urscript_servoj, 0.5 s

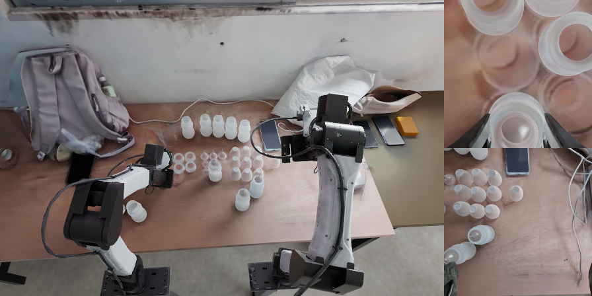R joints -13 76 99 -85 -5 -12, 267 -276 325, 48 -2 -88, 0 -100 2, 98. L joints -11 99 49 -16 0 0, 356 165 20, 40 -7 -91, -18 -98 0, 38. Camera -116 -43 933, 55 -2 -83, -5 -100 -1
servoj([-0.2319, 1.3193, 1.7232, -1.4798, -0.0903, -0.2087]) # right
rq_move(0) # right
servoj([-0.1841, 1.7260, 0.8526, -0.2795, 0.0003, 0.0026]) # left
rq_move(157) # left

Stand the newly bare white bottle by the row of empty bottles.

servoj([-0.1826, 1.6938, 0.8609, -0.3158, 0.0009, 0.0077]) # left
rq_move(83) # left
